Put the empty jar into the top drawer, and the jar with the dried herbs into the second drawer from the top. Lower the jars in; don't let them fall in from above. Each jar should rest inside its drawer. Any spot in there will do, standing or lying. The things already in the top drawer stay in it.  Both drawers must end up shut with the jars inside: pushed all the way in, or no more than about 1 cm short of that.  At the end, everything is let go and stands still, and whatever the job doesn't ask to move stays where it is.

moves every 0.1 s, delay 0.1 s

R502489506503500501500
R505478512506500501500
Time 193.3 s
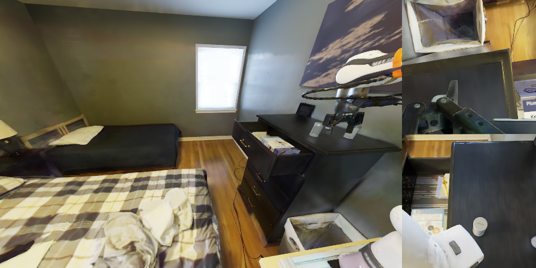C528 R674569377510598483401511505085e646491270

R512469529512500503500
R518463543517500504500
R524470557519499506500
R529480567519499506500
R531491573518499506500
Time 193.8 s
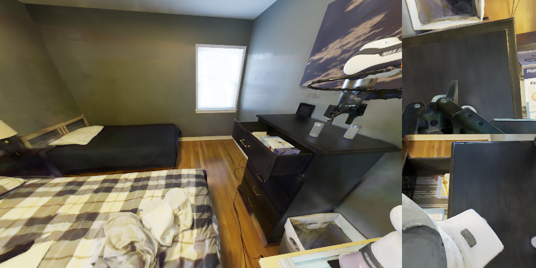C528 R678559388508600499401508507085e647491271

R531497576517499505500
R527500566514499504500
R523499556511499503500
R515497537507499502500
R510495523505499501500
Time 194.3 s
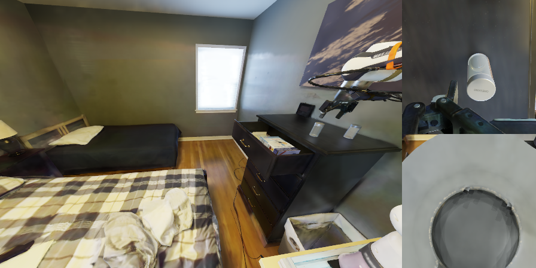C528 R687559410502598518400501507085e649491282

R506494513503499501500
R504494508
R504494506
R504495506
R503497505
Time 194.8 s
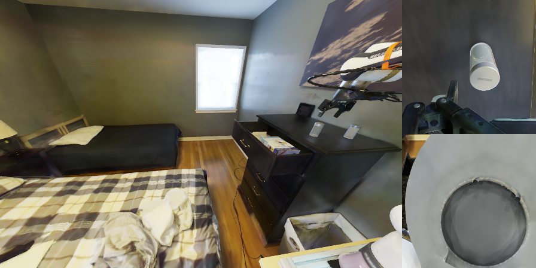C528 R688558413502598520400500507085e649491285

R502499504
R501500503
R500501502
hold
hold
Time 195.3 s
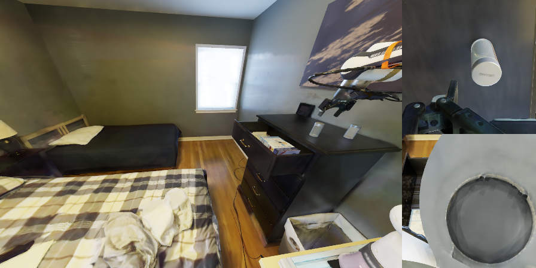C528 R689557415501598521400500506085e650491286

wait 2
R501512503
R502524506
R503540510
R504553511
R503551509
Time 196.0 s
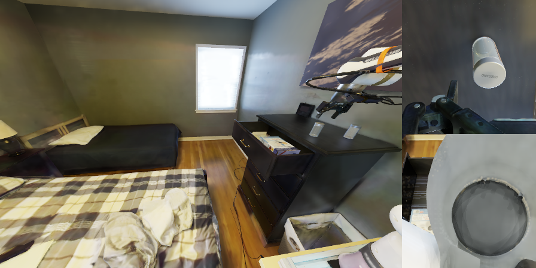C528 R689563417501598521400500506085e650492289

R502544506
R501532503500500500491
R500523501500500500491
R499514499500500500494
R498507497
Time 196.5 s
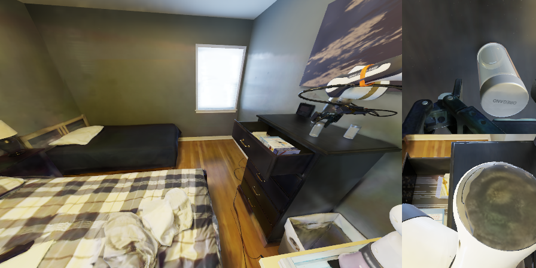C528 R691578421502598520400500507076e650493295

R498504496501499500460
R497503496501499500460
R497503496501500501460
R497503495500500501460
R497502495500500500460
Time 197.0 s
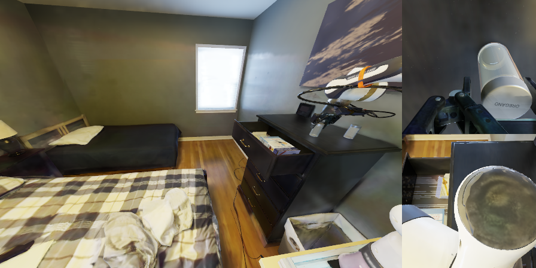C528 R691579421501598521400500507054e650493296

R498501496500500500460
R497487497500499500460
R496475498500498500460
R484464507500496500460
R472456515499495500490
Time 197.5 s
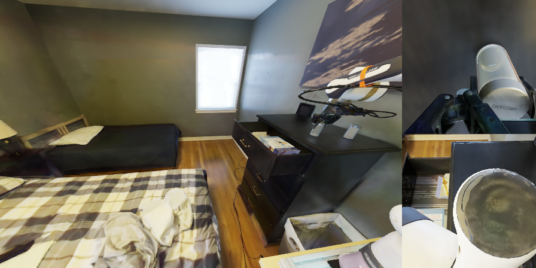C528 R691577421501598522400500506045e650493295

R454464527498495500490
R443476536497495500490
R435489543497496500490
R434498549496497500490
R434502552496497500490
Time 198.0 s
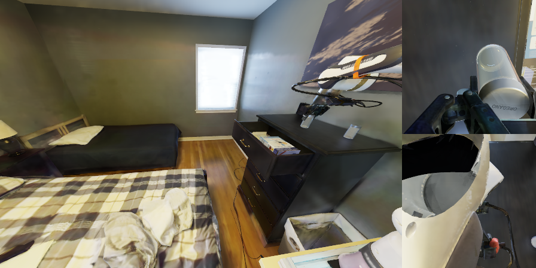C528 R673567430499597524400500497045e648493297

R434502554496497500490
R434501555496498500490
R434499555497498500490
R434500554497498499490
R434501554497498499490
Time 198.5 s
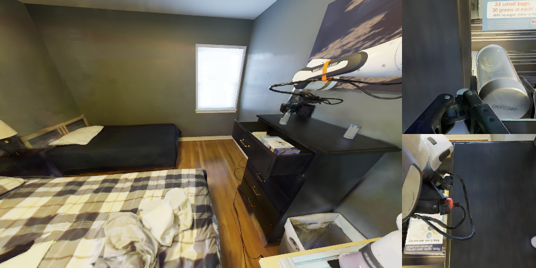C528 R647568447497597524400499490045e643498311

R436510548496498499490
R440519543497499499490
R454525532497500498490
R466528522497502498490
R482518514498502498490
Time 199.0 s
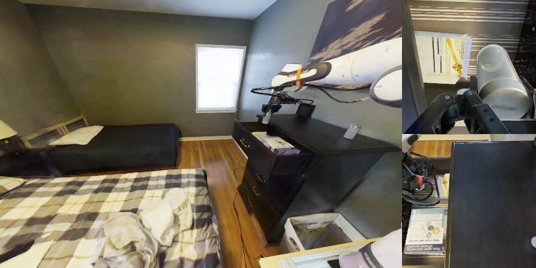C528 R624574460495597522401498485045e638506324

R493508510499503498490
R499499509500503498490
R500496508500503498490
R500496508500503498490
R500498507500503498490
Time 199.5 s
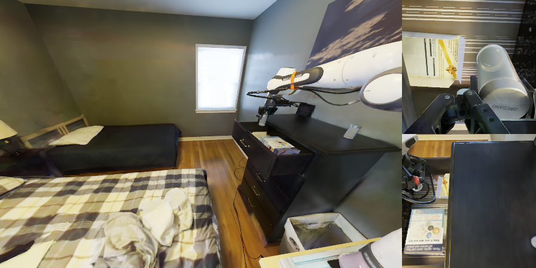C528 R621578462495598521401498485045e636508327

R500500505499502498490
R499501503
hold
hold
R499499498
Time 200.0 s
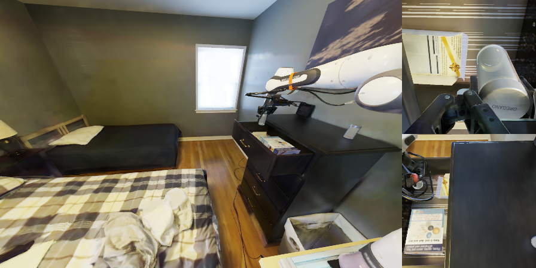C528 R621578464497598521401500487045e636509329

R500499498
R500499498
R500500498
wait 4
R500516498
R500531498
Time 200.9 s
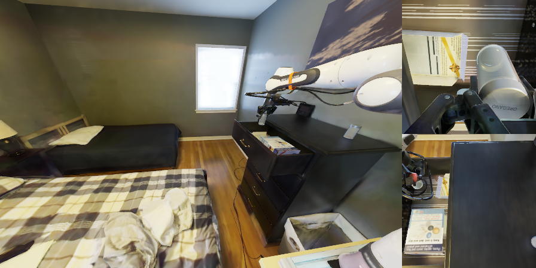C528 R621578463497598520401500487045e636510330

R500555499
R500573502
R500584503
R500588503
R500579502
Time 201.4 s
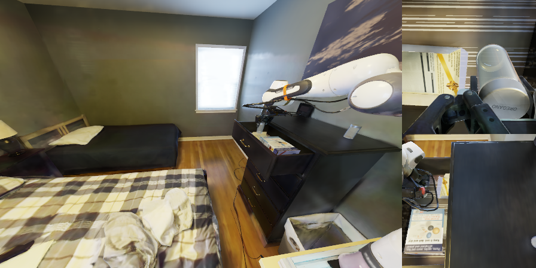C528 R621599462498598518401500487045e635512332

R501569502503500501490
R501551502503500501490
R501538503503500501490
R501527503503500501490
R501521503504500501490
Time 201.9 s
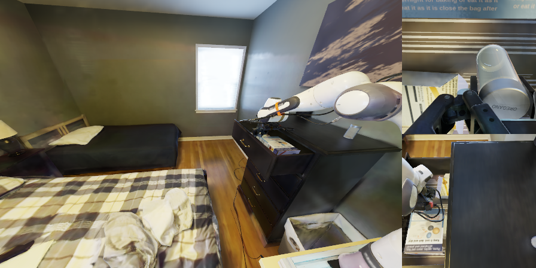C528 R621623462498598517401501487045e634518338

R501513503504500501490
R501507503503500501490
R501502502503500501490
R501500503503500501490
R501500503503500501490
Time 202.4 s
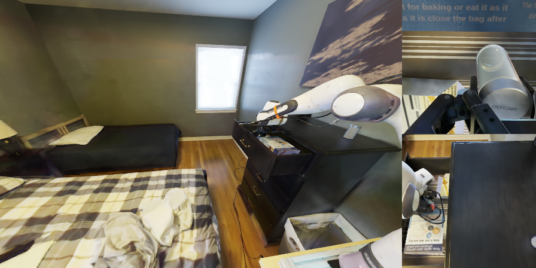C528 R620627462498598518401501487045e634520339

R501500503503500501490
hold
hold
hold
hold
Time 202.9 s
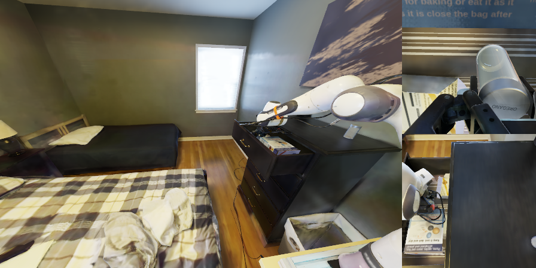C528 R621628463498598521401501487045e634520339

R500498498
R499498498
R499498498
R499498498
R500498498
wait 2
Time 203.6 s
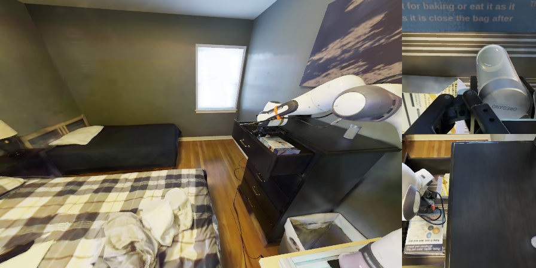C528 R621627463498598521401500487045e634519339

hold
hold
hold
hold
R500500501500500500522
R500499501500500500522
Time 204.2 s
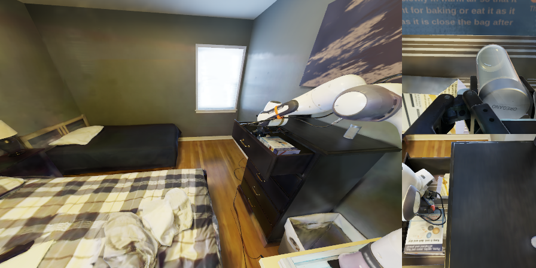C528 R621627463497598521401500487045e634519339

R500485500500500500522
R501471499500500500515
R502449497499500500506
R503432493
R504419491
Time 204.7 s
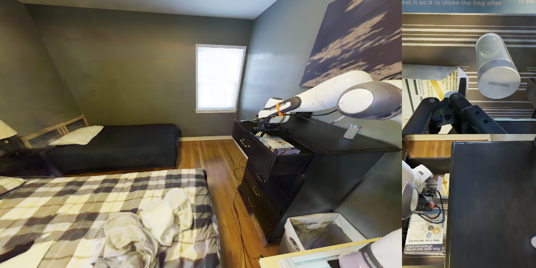C528 R621618463497597523401500487067e635516336

R505413491
R500414492501499491500
R495418494504498483500
R475436489507497475491
R456452484508499471491
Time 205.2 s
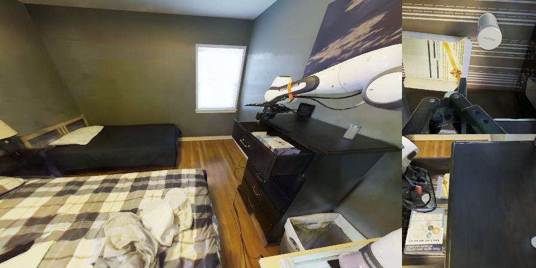C528 R620585461503596526402508483065e635507326

R440476478509500472485
R435494474509500474491
R437505472509501476485
R441508472509501477491
R443510473510501476484
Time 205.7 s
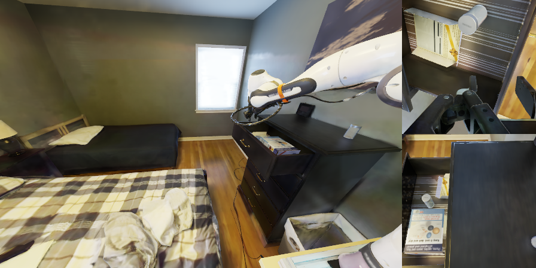C528 R594577452530588538410539480042e625504318

R443512475511501475491
R450528477513500473481
R456543478514500471488
R477561483515499471480
R494571487515499472490
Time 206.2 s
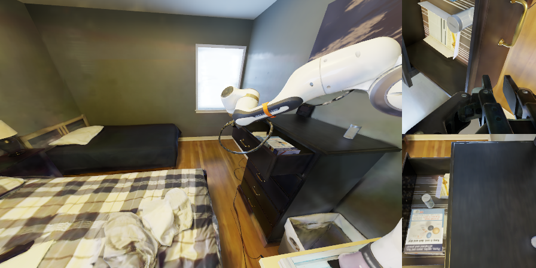C528 R571589437554567550430569483017e611508316

R515564494514499475484
R528552499513499478493
R534531504511500485494
R536516507509501492500
R536503508507501496500
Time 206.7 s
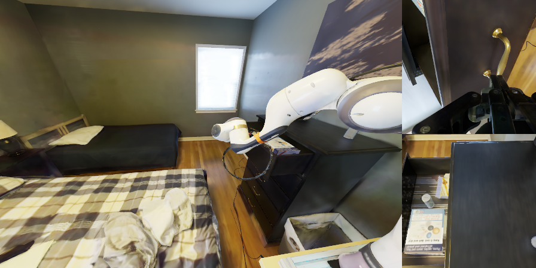C528 R578611433567549557448585488000e602515319

R536497510506500498500
R537495510505499500500
R540494510505498501500
R546493510505498501500
R550493510504498501500
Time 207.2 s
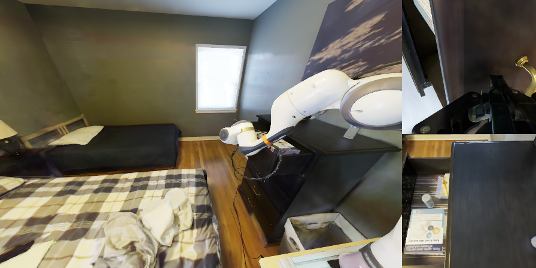C528 R593613435568545557451586490000e606513319

R559493510504499500500
R562493511504500501500
R561493510504500501500
R559493510504499501500
R555493510504499501500
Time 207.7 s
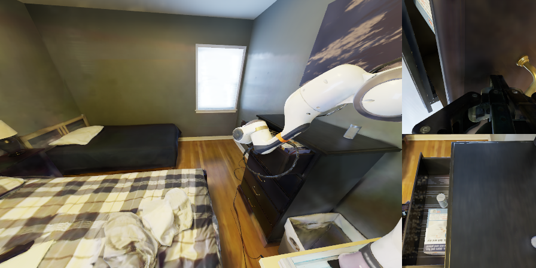C528 R613613438569545557451587491000e613509319

R553494510504498501500
R553494510503498501500
R553494510503498501500
R553494510503499501500
R552494510504499501500
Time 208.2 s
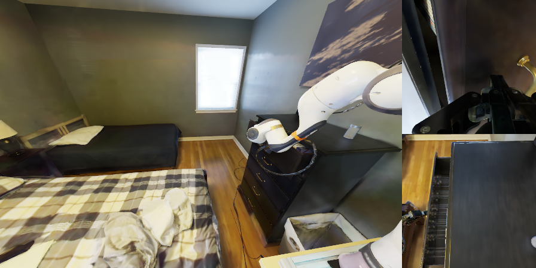C528 R635613441569545557451587491000e622505319

R548494510504499501500
R543495510503499501500
R536495509503499501500
R529494509503499500500
R521494509504498500500
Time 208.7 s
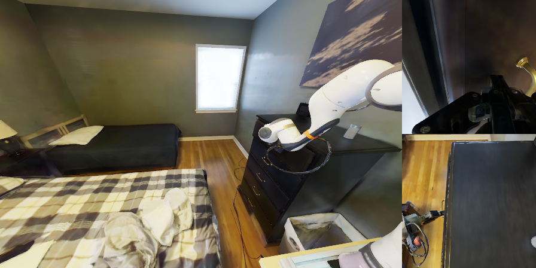C528 R651613442569545557450586491000e626504319

R516494509504498500500
R509494508504498501500
R505494507503498501500
R504493507503499500500
R504493507503499500500
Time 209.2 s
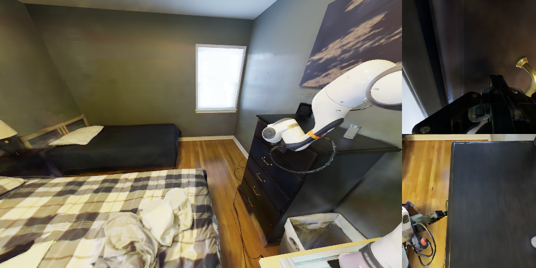C528 R655613443568545557450586491000e628504320

R504494507503499500500
R504494507503499500500
R504494507503499500500
R504495505
R505496504
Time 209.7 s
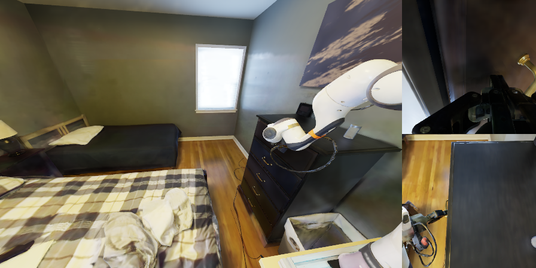C528 R655612444567545559450586492000e628504320

R505497503
R505497503
R505497502
R505497502
R505497502
R505497502
R505497502
R505497502
R505497502
R505497502
R492498500500501499514
R479499498
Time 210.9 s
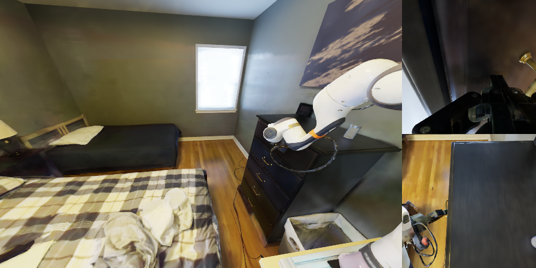C528 R654612444567545560449586493002e628504319

R461503495500501499507
R445509492
R442527493500501499504
R447544496499501498508
R465564502499502498512
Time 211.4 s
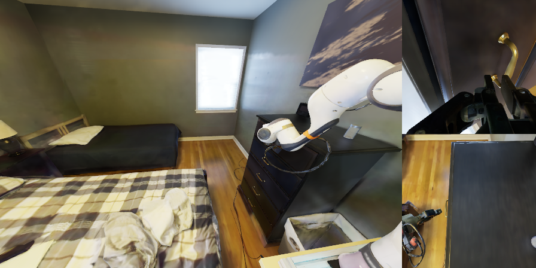C528 R643613442566544561449586493016e624505320

R480578508499502498507
R488587512500503498512
R490591515500502499507
R489594518500501499512
R488596519500500500507
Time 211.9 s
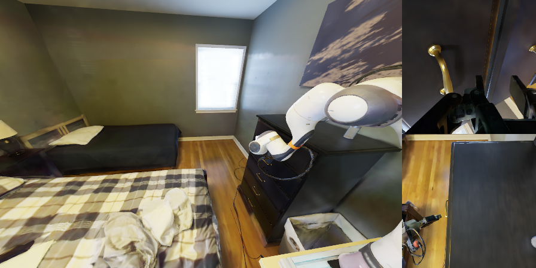C528 R639641444568543559451587493035e614521333

R488594519500499501511
R487593518500499501506
R486580515500499502508
R486569512
R486548509
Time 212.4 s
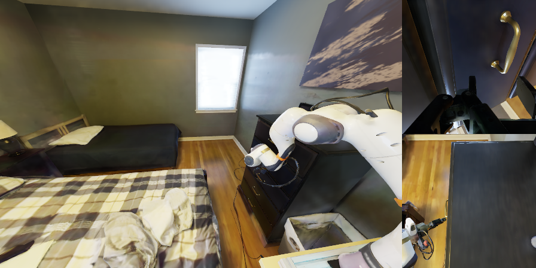C528 R640665448569542559452588494049e609539344

R486532506499499503500
R486521503499500503500
R486516500499500503500
R487516497498500503500
R488517495498500503500
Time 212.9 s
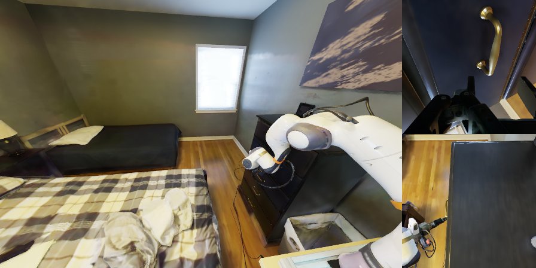C528 R639671451569541560452588495050e608547347

R490515495498500502500
R494511497
R498506499
hold
hold
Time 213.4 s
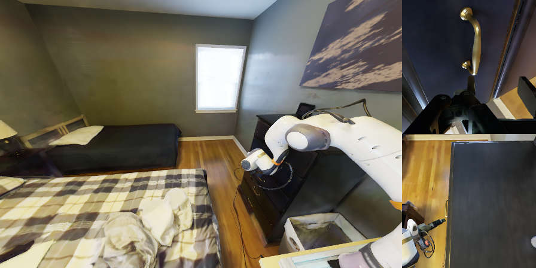C528 R636676450568543560451587493050e609549347

R501498500
R500498499
R500498499
R500498499
R500498499
R500498499
R500498499
R500498499
R509500502
R518501505
R528503508500500500495
R535505512500500500495
R532506512
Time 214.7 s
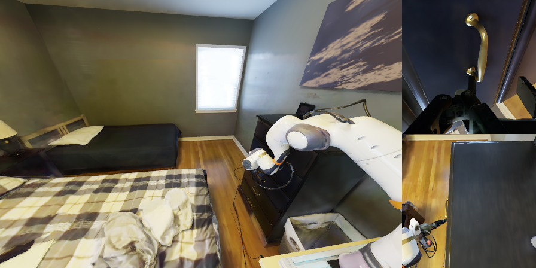C528 R641675451569543558451587494046e610549348

R527507512
R519507510500497501500
R514506509501497501500
R508505507501497501500
R504505506501497501500
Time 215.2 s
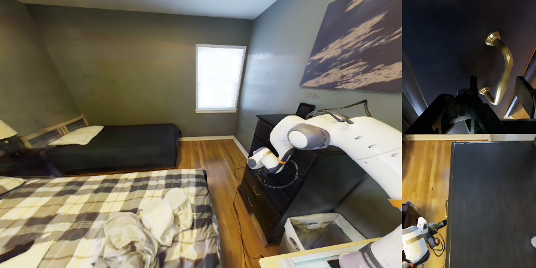C528 R651676453570544557451587494044e614550350

R502505506501497501460
R501505506501497501460
R501505506501497501460
R501505506501497501469
R502504504501498501478
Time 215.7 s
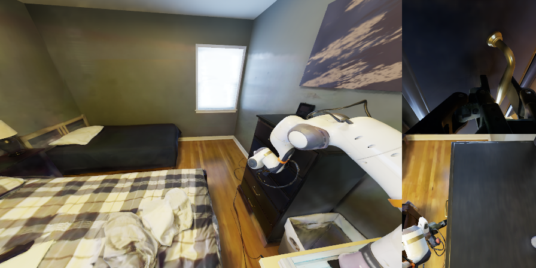C528 R651677453569544558450587493018e614550351

R504500504502499500487
R492498503502499499491
R479498501502499499491
R460498499502499499491
R441498497
R425498494
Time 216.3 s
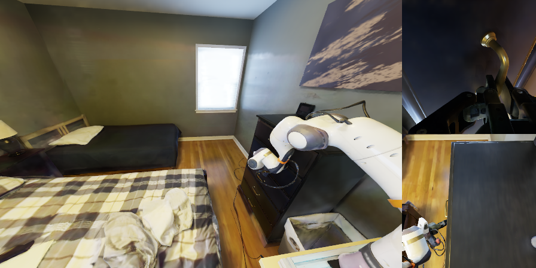C528 R649678453568545558450586492009e613551350

R414498493
R412498493
R414498493
R419498494
R423498494
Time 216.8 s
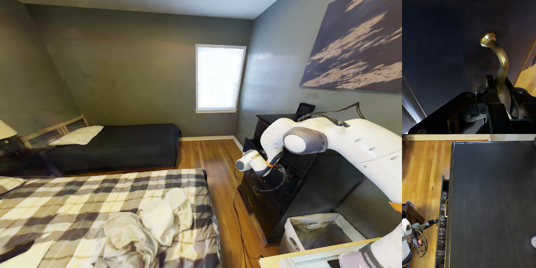C528 R624678450567544559450586493009e605552347

R425498494
R425498494
R428498494
R431498495
R441498496
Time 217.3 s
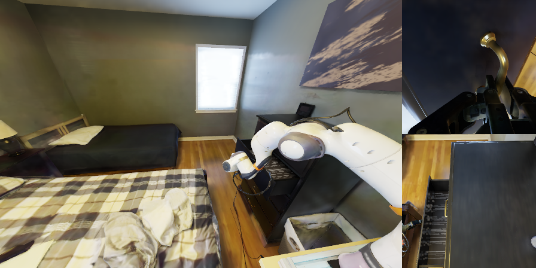C528 R600678447567544560450586493009e598556343

R450498497
R466498499
R478498500
R487498501
R491498502
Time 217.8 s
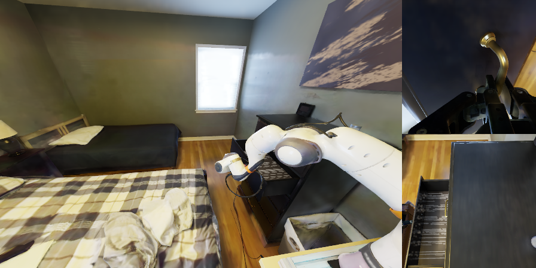C528 R588678445567544560450586494009e594560341

R491498502
R491498502
R491498502
R491498502
R491498502
R491498502
R491498502
R491498502
R491498502
R491498502499501499534
R491497502499501499534
R478493497499501499532
R469491487498501499523
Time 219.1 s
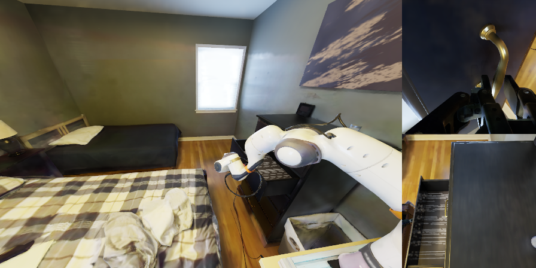C528 R586677447566544561449586494024e593561341

R468476478498503500516
R469460473498504501507
R486439474497505504500
R501421476496505507500
R520406474495506509505
